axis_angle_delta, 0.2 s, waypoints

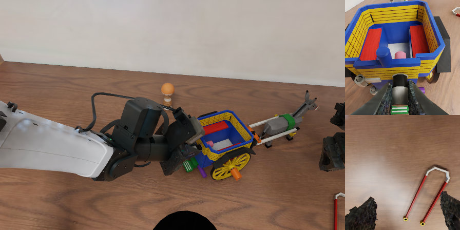R 285 -363 129, 12 0 -99, 1 -100 0, 69. L 313 -30 111, 43 -75 -50, -89 -45 -9, 15. Camera -25 2 567, 70 4 -71, 9 -100 3

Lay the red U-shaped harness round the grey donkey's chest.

right position: -6.6 -2.1 -1.5; rotation: 0.00 -0.37 -0.93 9.7; gripper: 7.7
left position: 0.0 0.0 0.0; rotation: 0.30 -0.43 0.85 0.1; gripper: 0.9
